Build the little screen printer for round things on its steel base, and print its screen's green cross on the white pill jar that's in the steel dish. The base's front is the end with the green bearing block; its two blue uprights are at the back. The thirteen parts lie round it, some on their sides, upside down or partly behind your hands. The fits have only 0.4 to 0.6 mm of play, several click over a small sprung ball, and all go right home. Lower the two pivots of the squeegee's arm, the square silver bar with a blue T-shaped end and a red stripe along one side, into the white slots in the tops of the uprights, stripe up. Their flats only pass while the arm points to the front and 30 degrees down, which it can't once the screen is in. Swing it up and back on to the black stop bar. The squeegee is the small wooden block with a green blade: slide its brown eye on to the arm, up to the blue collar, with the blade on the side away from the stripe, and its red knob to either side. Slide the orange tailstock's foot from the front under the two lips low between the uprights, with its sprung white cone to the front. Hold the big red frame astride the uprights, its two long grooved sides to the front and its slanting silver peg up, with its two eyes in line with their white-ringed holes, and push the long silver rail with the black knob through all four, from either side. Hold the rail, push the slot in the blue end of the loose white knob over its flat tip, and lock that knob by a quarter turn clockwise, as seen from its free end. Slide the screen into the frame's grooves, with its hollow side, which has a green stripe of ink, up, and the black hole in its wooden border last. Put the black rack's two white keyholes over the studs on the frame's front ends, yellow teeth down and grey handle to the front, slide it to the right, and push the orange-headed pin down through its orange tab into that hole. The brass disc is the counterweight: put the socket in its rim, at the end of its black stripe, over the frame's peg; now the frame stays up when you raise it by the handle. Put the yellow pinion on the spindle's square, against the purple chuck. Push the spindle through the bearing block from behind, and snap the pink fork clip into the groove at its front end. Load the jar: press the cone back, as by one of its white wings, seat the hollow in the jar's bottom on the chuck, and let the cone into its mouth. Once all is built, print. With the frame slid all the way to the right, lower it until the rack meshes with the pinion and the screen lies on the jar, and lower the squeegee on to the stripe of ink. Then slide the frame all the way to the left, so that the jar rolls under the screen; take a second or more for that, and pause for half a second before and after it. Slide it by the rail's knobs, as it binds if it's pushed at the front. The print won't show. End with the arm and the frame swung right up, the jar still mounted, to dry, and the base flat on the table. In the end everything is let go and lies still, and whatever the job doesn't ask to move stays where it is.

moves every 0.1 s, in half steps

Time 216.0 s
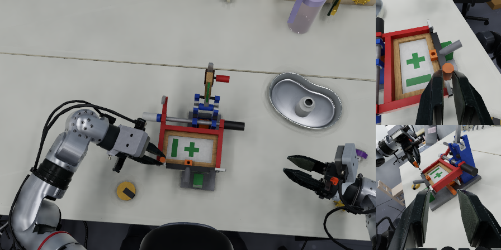C573 R547694291409510540540546579031e581667233 L488703293582551473465507407010e432683264

L544496496
L544492498
L538492498
L530494498
L526494499e507486516
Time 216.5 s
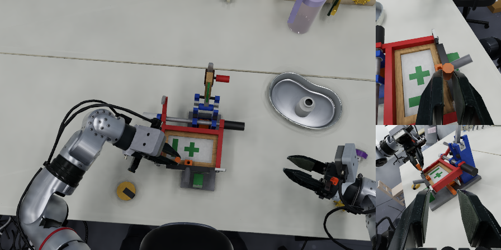C573 R547694291409510540540546579031e581667233 L496704294582550472465505406010e435684267

L522492499e505484514
L522490497
L522492497
L524490497
L516488497
